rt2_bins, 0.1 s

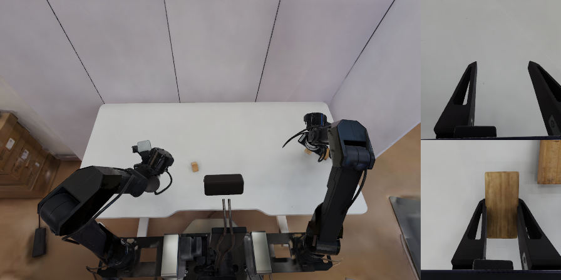R 395 -433 57, 35 -35 -87, -70 -71 0, 29. L 298 232 143, 74 19 -65, 24 -97 -1, 53. Camera -133 28 919, 56 -2 -83, -3 -100 0

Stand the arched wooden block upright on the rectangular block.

0 128 125 128 128 128 127 255 128 128 128 128 128 128 116
